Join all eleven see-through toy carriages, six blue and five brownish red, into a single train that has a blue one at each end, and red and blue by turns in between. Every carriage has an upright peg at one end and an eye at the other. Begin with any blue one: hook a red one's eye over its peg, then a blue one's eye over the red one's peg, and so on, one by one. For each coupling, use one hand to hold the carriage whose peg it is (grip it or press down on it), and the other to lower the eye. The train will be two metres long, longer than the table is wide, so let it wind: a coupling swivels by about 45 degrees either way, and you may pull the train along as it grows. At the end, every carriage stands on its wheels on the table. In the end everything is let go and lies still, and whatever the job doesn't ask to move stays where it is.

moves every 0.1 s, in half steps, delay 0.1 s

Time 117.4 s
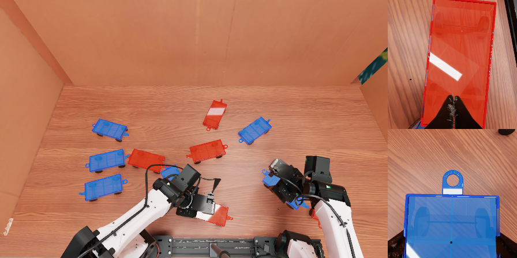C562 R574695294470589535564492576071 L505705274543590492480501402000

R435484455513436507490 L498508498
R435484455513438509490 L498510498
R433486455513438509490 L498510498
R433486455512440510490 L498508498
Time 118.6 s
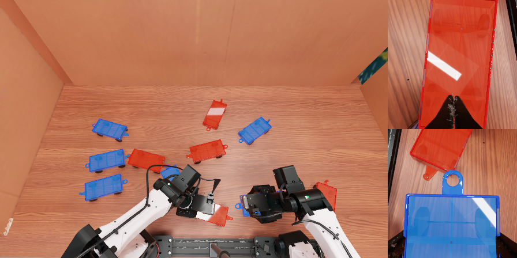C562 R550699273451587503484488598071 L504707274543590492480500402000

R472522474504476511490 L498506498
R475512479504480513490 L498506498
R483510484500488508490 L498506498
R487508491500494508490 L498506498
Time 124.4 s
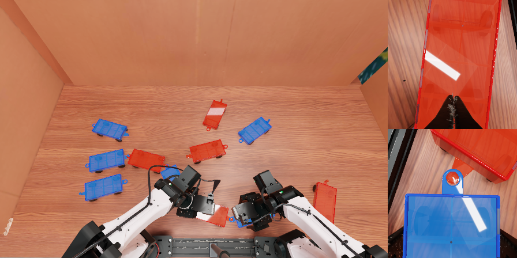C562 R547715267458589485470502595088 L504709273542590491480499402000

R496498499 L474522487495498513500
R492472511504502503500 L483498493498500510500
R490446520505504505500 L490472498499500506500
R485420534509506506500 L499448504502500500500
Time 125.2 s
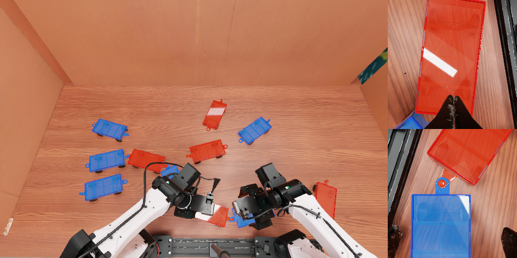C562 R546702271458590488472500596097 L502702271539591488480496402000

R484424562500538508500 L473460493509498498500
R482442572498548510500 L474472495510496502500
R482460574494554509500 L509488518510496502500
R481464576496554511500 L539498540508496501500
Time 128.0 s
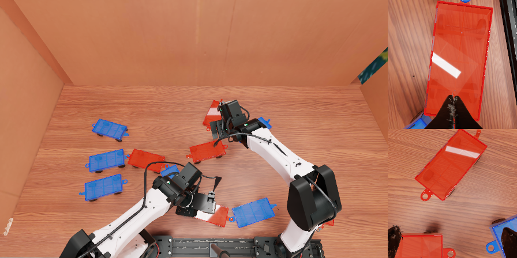C562 R532689358491582557598498518097 L504701274541591492481500402000

R493504592513564507500 L503496496
R496494564511548504500 L503496496
R494496564513546505500 L503496496
R492496572513550505500
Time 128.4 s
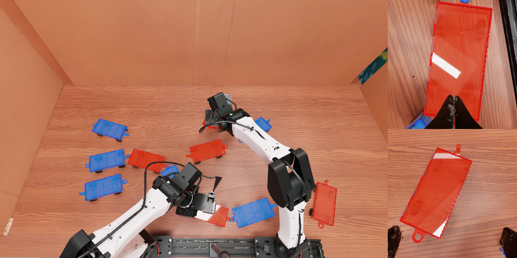C562 R531694368506581558600497494097 L504701274541591492481500402000

R490492561513540505500
R493502558514540503500
R493498558514540503500
R488494561516540503500
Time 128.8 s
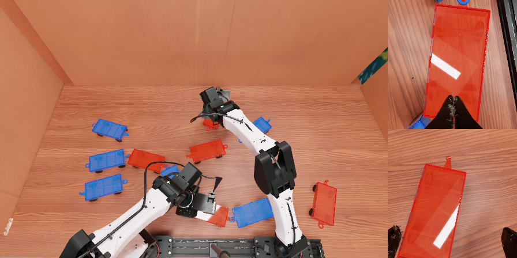C562 R530696378518580558597496475097 L505701273542590491480500402000

R490506543516530503500
R490510529518522503500
R491508517516516503500
R489504514516512503500
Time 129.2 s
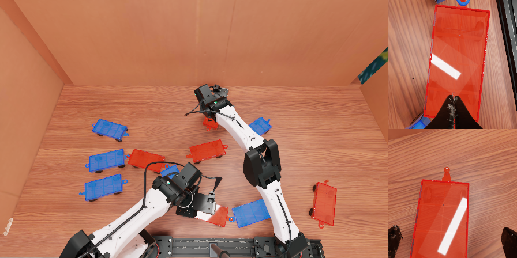C562 R529700382524578558594497465097 L505701273542590491480500402000

R492508511512510502500
R495518505506508499500
R498526502505508497500
R495530503505508497500
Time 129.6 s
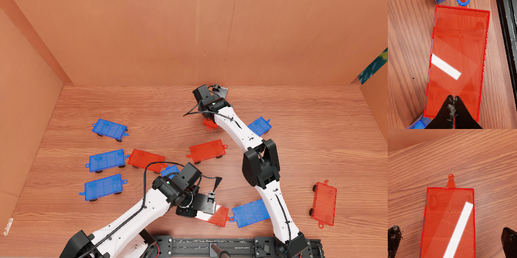C562 R528700384524575561593500462097 L505701273542590491480500402000

R494526501505508497500
R496520499504506499500
R496510501504506499500
R498506500
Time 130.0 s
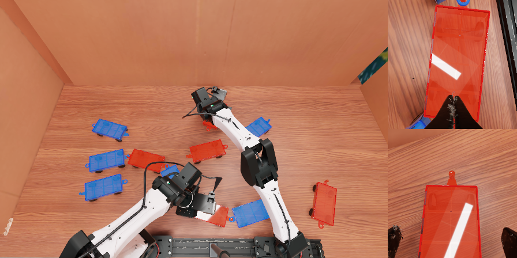C562 R527703385526574562592500461097 L505701273542590491480500402000

hold
hold
hold
hold
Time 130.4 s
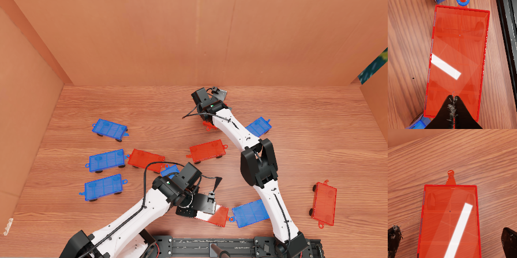C562 R528704385527574561592500460097 L505701273542590491480500402000

hold
R498494502
R499490504
R499490504
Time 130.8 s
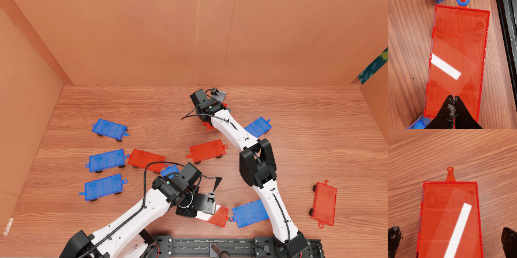C562 R527705384528574561591499459097 L505701273542590491480500402000

R499492504
R499494504
R500494502
R500512502 L500504502
R498526500 L500506502
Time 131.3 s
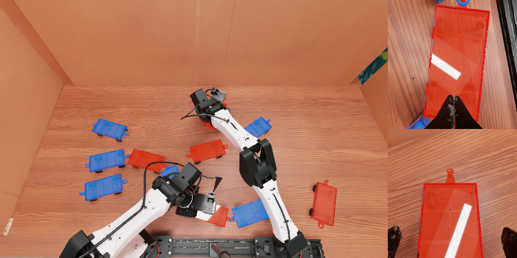C562 R527704385528573562591500459097 L505701273542590491480500402000

R499538496 L498506502
R504548489 L498508502
R502542490 L500508502
R503534493 L500506502
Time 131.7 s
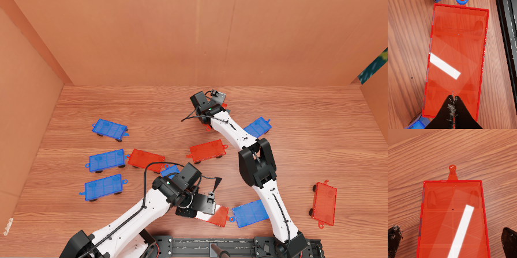C562 R527708385528573563591501459097 L504701273542590491480500402000

R501532492 L501506504
R502534490 L501506504
R502536490 L501506504
R504536491 L499506504
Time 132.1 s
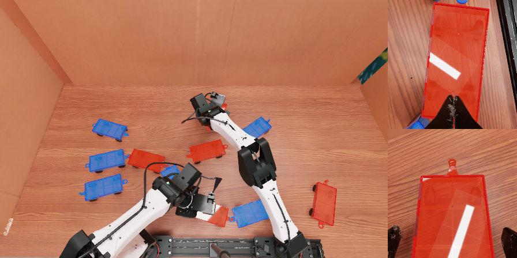C562 R527711385527573563591501459097 L504702273542590491480500402000

R503530493 L499506504
R503524493 L499506504
R503518493 L501506504
R503514493 L501504504
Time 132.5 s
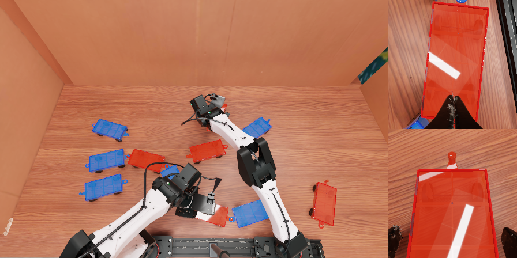C562 R527713385528573563591501459097 L504702273542590491480500402000

R503514494 L501504504
R503514494 L499504504
R503514494 L499504504
R503514494 L499504504
R503514494 L499504504
R503514494 L499504504
R503510494 L500504502
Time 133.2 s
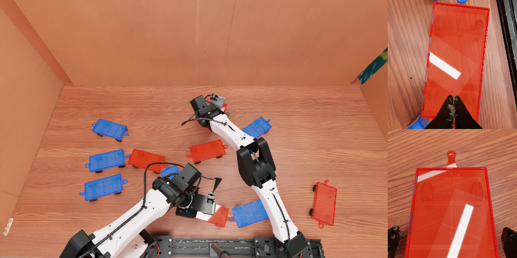C562 R527714384528573562591500459097 L504702273542590491480500402000

R501506496 L500504502
hold
hold
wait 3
R500500500500498502462
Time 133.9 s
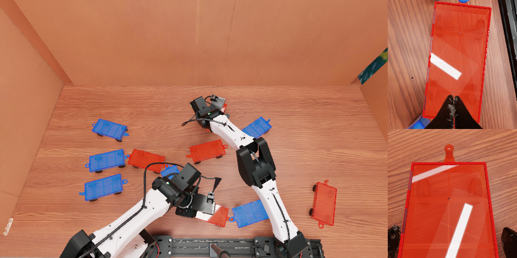C562 R527715384528573562591500459097 L504702273542590492480500402000

R500498500500498502462
R500496500500498500482
R500496500500498500489
R500496498500498502489
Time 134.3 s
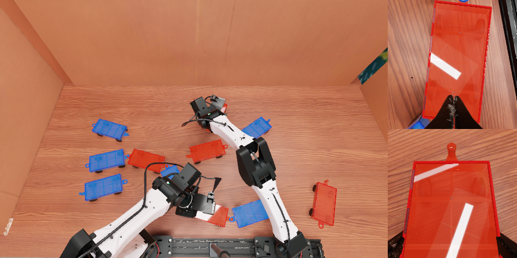C562 R527715384528573562591500459071 L504702273542590491480500402000

R500496498500498502489
R503450494 L520474500497498495500
R506406491 L539448497496496491500
R516382479 L569448501497494483500
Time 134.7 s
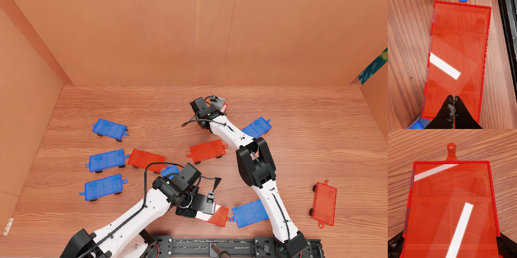C562 R528715382530574560591497459071 L505701273542590490480499402000

R519366477509500508490 L591456503497492475500
R526358470512500510490 L596474498493490474500
R522382480513500509490 L568480495491490482500
R530408471511502508490 L569480493491490482500
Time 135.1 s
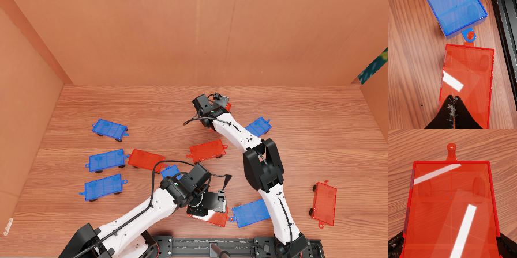C562 R531704377530574560591497459071 L517698274552585492481502402000

R541430457509502508490 L580480495492490478500
R551436445507502505490 L591484491490490476500
R556432443511502508490 L588488488486488477500
R557432446515504509490 L584490485486488479500
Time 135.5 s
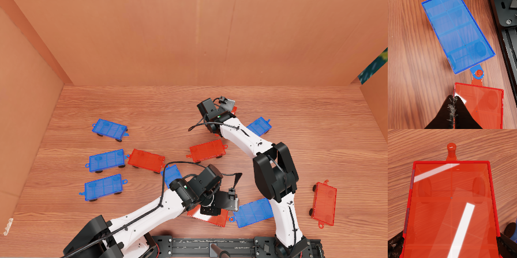C562 R536700368530574560591497459071 L530696275564577494485505401000

R562442443513504509490 L583494483485490481500
R546452462509504508490 L556498484486492489500
R546456460509504506490 L556498486486492487500
R549458456511504506490 L571490491489490482500
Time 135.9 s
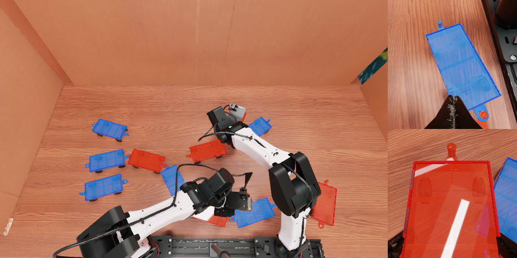C562 R545697358530573562590500457071 L543696274573568494489503401000

R558458442509504506490 L582494485490492480500
R544454464511502506490 L556500486488492490500
R544456464511502506490 L547508491489492492500
R547462454511502506490 L549512497494492489500
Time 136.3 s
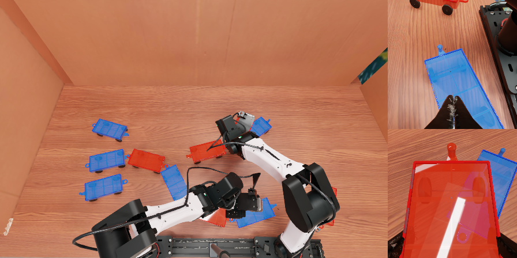C562 R551696350530572563590501456071 L553696273579561493491501400000

R558466440507504505490 L554524496494492489500
R542464461509502506490 L534524494494492497500
R540464463509502506490 L512526492496496499500
R545470454509500506490 L501520492500502498500
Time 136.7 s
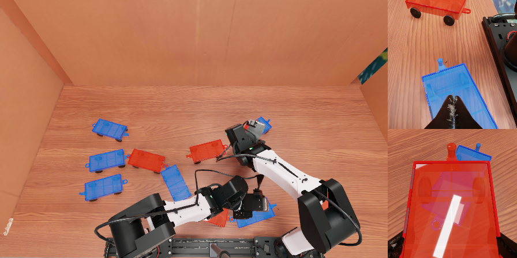C562 R559695341531571563589502454071 L560699273583555494492501400000

R556472441509502506490 L494528489500506498500
R540470463509500506490 L494524489
R538472462507500505490 L496518487
R542478453507500505490 L501510492
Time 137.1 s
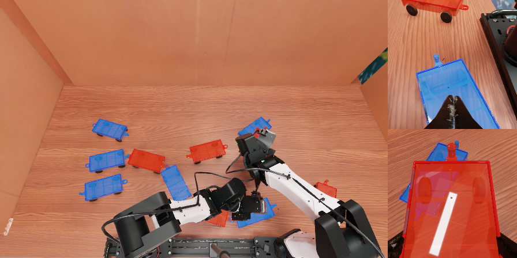C562 R567694331531570564588504452071 L559703271584554492490501401000

R552478439507500505490 L503510494
R536476460507500505490 L501508496
R536478462507500505490 L501506496
R542484451506498503490 L503504496
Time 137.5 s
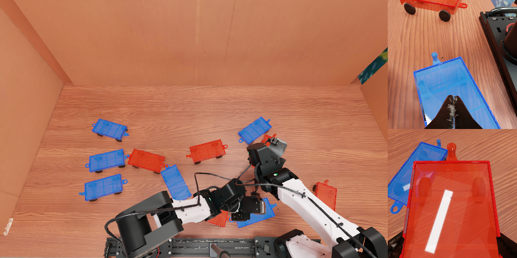C562 R573693323532569565587506451071 L559704271584554491490501401000

R553486437506500503490 L503504496
R535484456506498503490 L503504496
R533494457506498503490 L503504496
R538504448 L503506496
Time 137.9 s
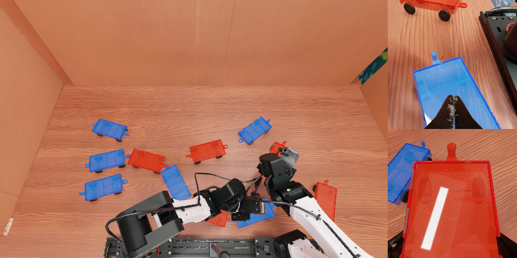C562 R581693313532567567586508450071 L559704271584553491489501401000

R548508440504498503490 L501506496
R530500461 L501504496
R520512471 L501504496
R515524474 L503504496
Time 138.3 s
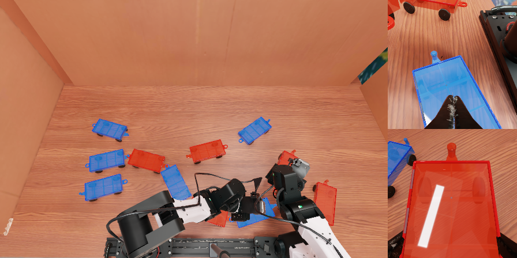C562 R588694306534566567585509448071 L559705271584554491489501401000

R517528473502496502490 L503504496
R512518480504496503490 L503506496
R509512487506496503490 L501504496
R508506491506496503490 L501504496
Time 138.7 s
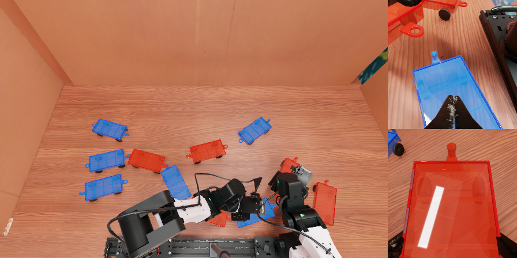C562 R591700301534567566585509448071 L559705271584553491489501401000

R505504493504496503490 L501504496
R500500498504494503490 L503502496
R500500502506498503490 L503504496
R502504502508502501490 L503506496
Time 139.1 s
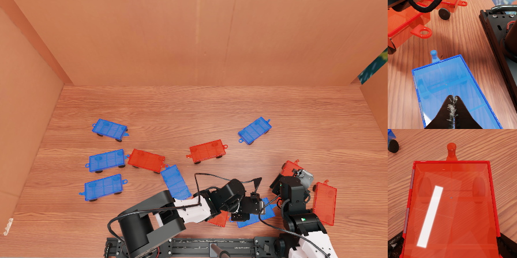C562 R593702299534567567585509448071 L559705271584553491489501401000

R506506503508506501490 L503508496
R508506501508508500490 L501508496
R508498501508506500490 L501506496
R504496499504504501490 L501504496
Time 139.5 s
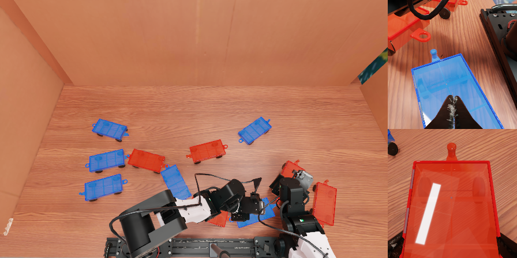C562 R593704299535564568584511447071 L559706271584553491489501401000

R504492503 L503502496
R501488504 L503502496
R501488504 L503502496
R501488504 L503502496
R501488504 L503502496
R501488504 L503502496
R501488504
R501490504
R502492502
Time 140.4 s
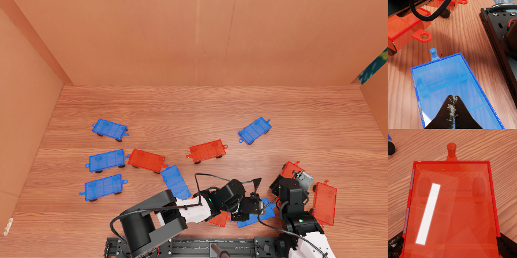C562 R594704299535564568583511446071 L559706271584554491489500401000

R502492502
R501492504
R499492504
R499494504
R499492504
R502492502
R501492504
R499494504
R499494504
R495502503498498500490 L500502502
R494510501494496499490 L500504500
R492512500494496499490 L500504500
R489512502494494499490 L498506500
R489512502494494499490 L498506500
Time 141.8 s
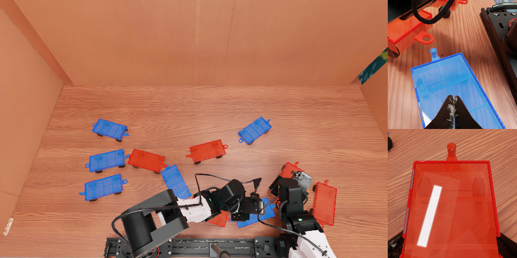C562 R593706299535567566584509446071 L559707271584553492489501401000

R489514502492494499490 L498508500
R489514502492494499490 L498508500
R491510502496496499490 L496508499
R493502505 L496506497
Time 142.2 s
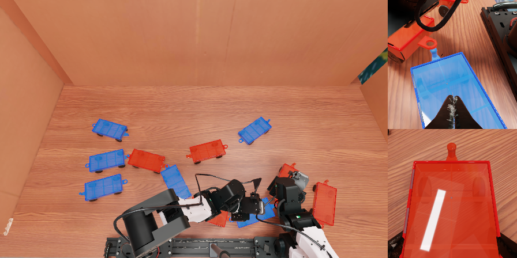C562 R592709298534570563585506448071 L559707271584553492489501401000

R495498505 L496504497
R497498504 L496504499
R497498504 L496504499
R497498504 L496504497
R497498504 L496504499
R497498504 L496504497
R497498504 L498504498
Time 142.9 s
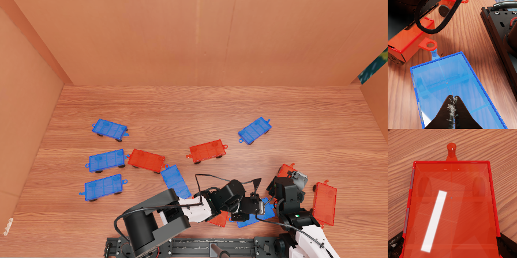C562 R592710298534570563585505448071 L559707271584553492489501401000

L496504499
L496504499
L496504497
L496504497
L498504500
L489522496497498507500
R498500500498498500490 L479538494493498515500
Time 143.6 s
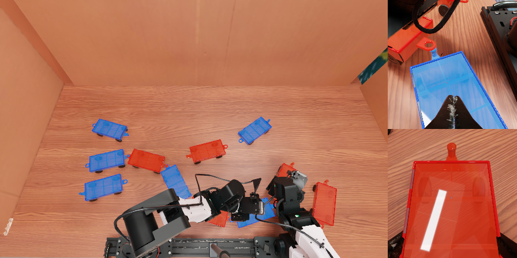C562 R591709299534570563585506448071 L559708271584553491489501401000

R500520490488498498490 L481534494495498513500
R501534484480498496490 L481532494495498513500
R502540480476498496490 L481532494495498513500
R501526486484498497490 L481532494495498513500
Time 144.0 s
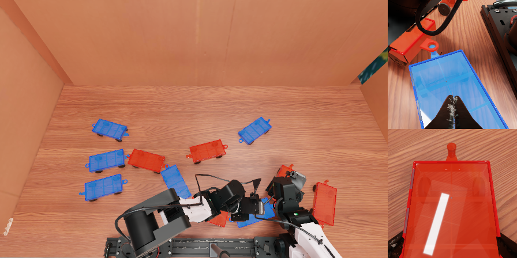C562 R591713297534573559586502448071 L559708271584554491489501401000

R498512500494498499490 L482530497496496511500
R498506510 L482530497496496511500
R499504506 L484528497496496511500
R498504500498500500490 L482530497496496511500
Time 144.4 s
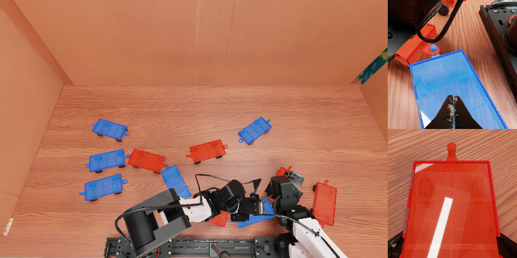C562 R592715297535575556585499448071 L559708271584554491489500401000

R498504498 L484528497496496511500
R498504498 L482528497496496511500
R498504498 L488522498497498507500
R498504498 L492516499499498506500
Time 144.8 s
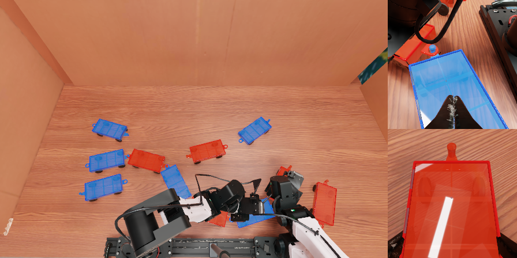C562 R592715297536575556585499448071 L559708271584554491489500401000

R498504498 L492514499499498506500
R498504498 L496508501500498502500
L498504502
L500500502500498500500
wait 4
R498500500500498502528 L490518500499496506500
R498500500500498502528 L480534496495496513500
R498500502500498502517 L480532496495496513500
L482530497495496513500
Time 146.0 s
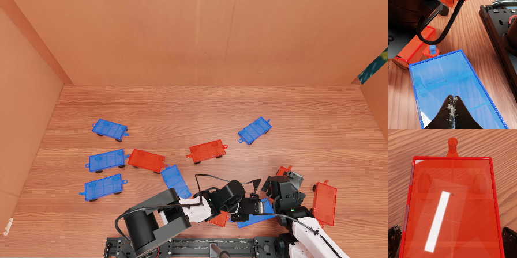C562 R591716297534576556586499449097 L559708271584553491489500401000

R500470510504500501500 L492498500496494509500
R499440518506500499500 L501466504497492507500
R499408528514500501500 L509434508499490504500
R498392532520500502500 L518406512503490496500
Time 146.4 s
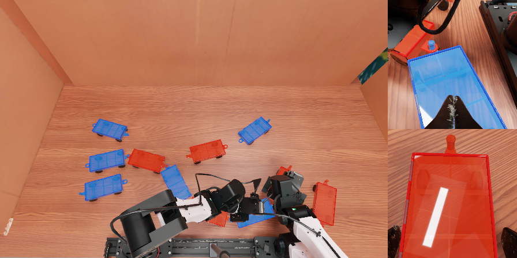C562 R591711297534577554586497449097 L557708270579560491491497400000

R497396528514502503500 L522420512507496485500
R496398530506502503500 L524438511509504475500
R494416529505504505500 L516466503506508481500
R491448539500506508500 L505482495502508488500
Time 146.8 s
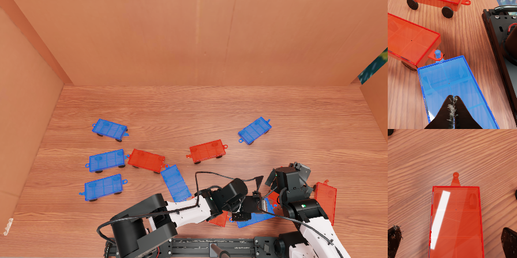C562 R590697299534577555586499449097 L559702272582557494493500400000

R488480542492508511500 L501488492499508494500
R486496552485510513500 L503486494499506494500
R486506554485512513500 L505486497499506494500
R481500568484514517500 L505486497499504494500
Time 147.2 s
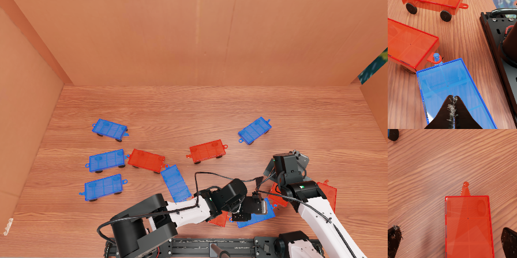C562 R588695306532583546584498446097 L559702271583556493491500400000

R477500577482516521500 L505486497499504494500
R478498573486516520500 L503486496499504494500
R476494575488516522500 L503488496499504496500
R475492577485516524500 L503488496499504496500
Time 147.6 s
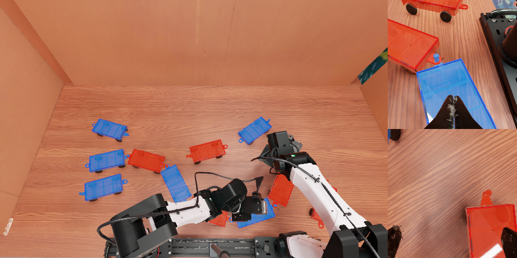C562 R584697318527591530580496440097 L559702271583556493491501400000

R476492581488516522500 L505486497499504494500
R474494583487516524500 L505486497499504494500
R472494582487518526500 L503486496499504496500
R474494581489516524500 L503488496499504496500
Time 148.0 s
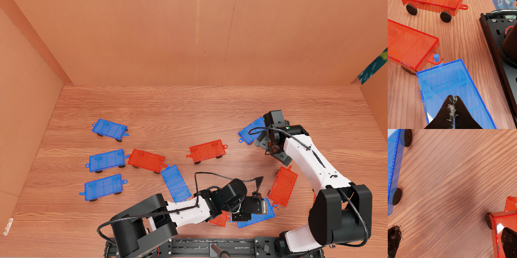C562 R580697330519597517575497433097 L559701271583555493491501400000

R473494580489516524500 L503488496499504496500
R472494582487516526500 L503488496499504496500
R473496580489516526500 L503488496499504496500
R472500582489516526500 L503488496499504496500
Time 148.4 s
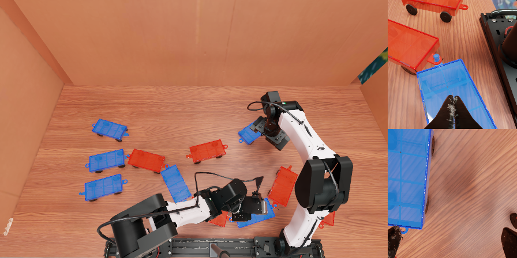C562 R575696344508599507569499428097 L559701271583555493491501400000

R473500576489516526500 L503488496499504496500
R476502575491514525500 L502488498499504496500
R482502554494512519500 L502488498
R491514539500508510500 L502488502
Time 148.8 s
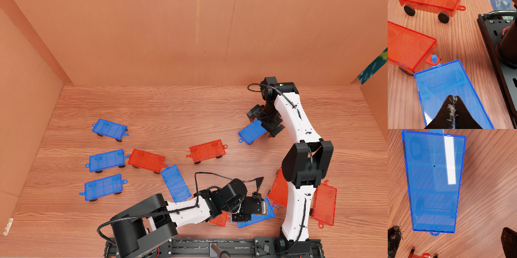C562 R572696353498600498564500424097 L559701270583555491490500401000

R495522526504506503500 L503490505
R501526518502506498500 L503490505
R503528517 L503490505
R504530513500504498500 L503490505
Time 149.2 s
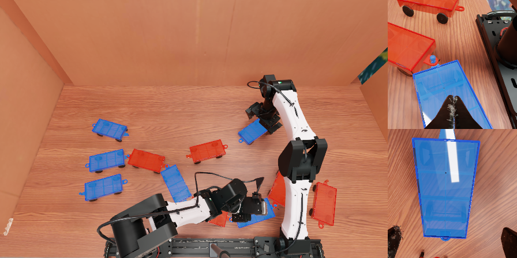C562 R571699356496600498561501421097 L559701270583555491489499401000

R504528513 L503490505
R504524511501502496500 L503490505
R505528507499502494500 L503490505
R507532505499502494500 L503490505
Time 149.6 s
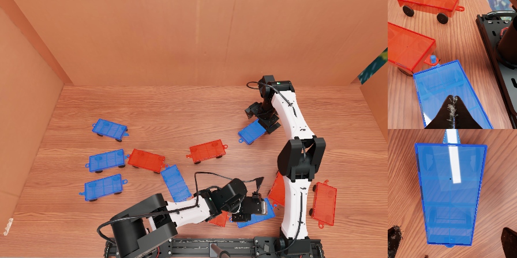C562 R571701358496600500560502420097 L559701270583555491489499401000

R507526503499500494500 L504492503
R507522497497500493500 L504490503
R507518497497500495500 L504492503
R505518497497500495500 L504492503
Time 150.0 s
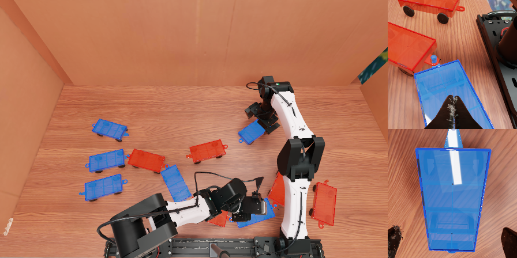C562 R571702359497600501559502420097 L559701270583554491489500401000

R505518497 L504492501
R505518497497498495500 L504492501
R505518497497498495500 L504492503
R505518497497498495500 L504492503
R505518497497498495500 L504492503
R505518497497498495500 L504492501
R504516499 L504492503
